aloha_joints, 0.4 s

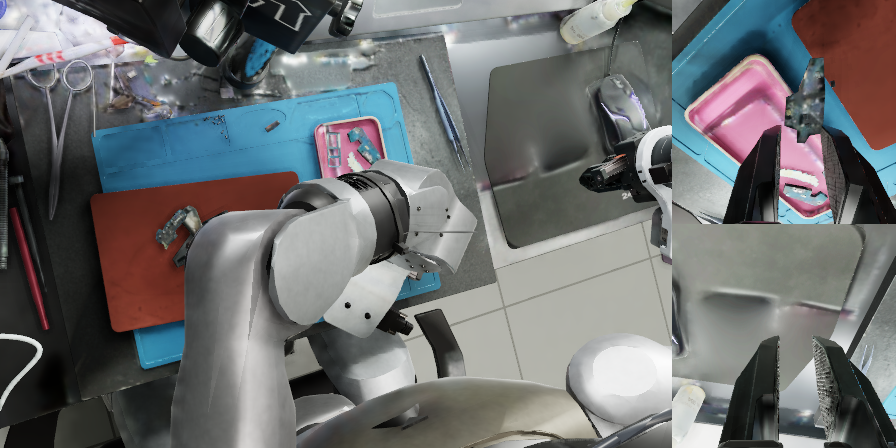R joints -48 -113 75 -5 -92 -51 -21, 123 -366 90, 0 -1 -100, -8 100 -1, 17. L joints -106 -6 -106 19 14 -36 -53, 151 -93 49, 1 1 -100, 73 69 2, 21. Camera 210 140 702, -6 -33 -94, -34 -88 33
[-1.857, -0.103, -1.845, 0.338, 0.250, -0.635, -0.932, 0.26, -0.832, -1.970, 1.315, -0.080, -1.601, -0.881, -0.367, 0.21]

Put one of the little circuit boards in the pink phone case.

[-1.785, -0.277, -1.841, 0.584, 0.094, -0.488, -1.031, 0.00, -0.832, -1.970, 1.315, -0.080, -1.601, -0.881, -0.367, 0.19]
